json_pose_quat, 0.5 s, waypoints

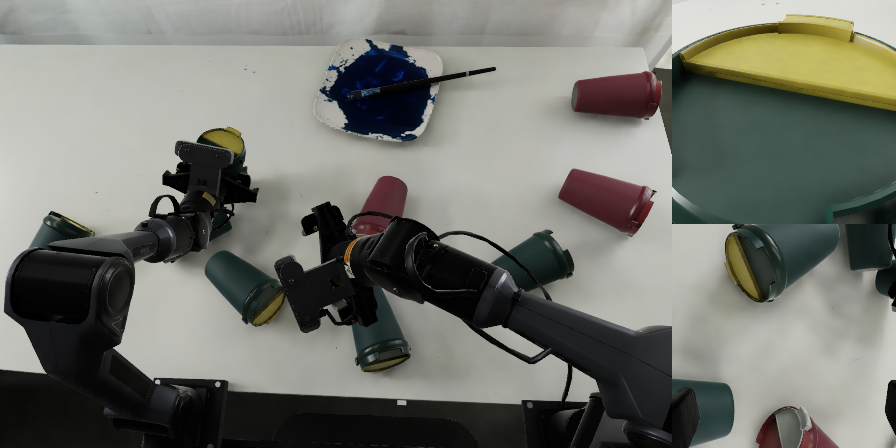R 199 68 203, 23 46 -86, 82 39 43, 100. L 422 288 79, 81 3 -58, -11 -97 -20, 78. Camera -2 -13 843, 38 10 -92, 6 -99 -8
{"right": {"position": [0.199, 0.068, 0.203], "rotation": [0.016, -0.485, -0.833, -0.266], "gripper": 0.100}, "left": {"position": [0.422, 0.288, 0.079], "rotation": [0.064, -0.884, 0.093, -0.453], "gripper": 0.078}}

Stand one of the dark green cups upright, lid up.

{"right": {"position": [0.199, 0.067, 0.203]}, "left": {"position": [0.425, 0.303, 0.076], "rotation": [0.026, -0.844, -0.037, -0.535], "gripper": 0.060}}
